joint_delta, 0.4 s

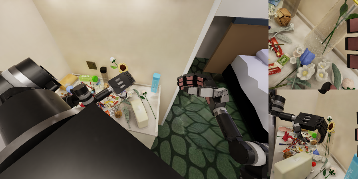R joints 134 -98 -114 -84 20 36 61, 545 75 414, 10 83 54, 54 41 -73, 83, tips -31 89 164, -3 175 199, -8 200 174, -6 219 146. L joints 78 43 115 120 25 -32 141, 504 443 179, 46 -57 -68, -82 -57 -8, 62, tips -25 -97 158, -21 -161 173, -28 -183 149, -28 -200 120. Torso joints 59. Base. Head 39 49. Camera 99 39 819, 52 41 -75, 63 -78 0

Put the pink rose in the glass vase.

R500500500500500500500499t500500500i500500500m500500500r500500500 L390645551371518486543499t499500500i500500500m500500500r500500500 B500500500
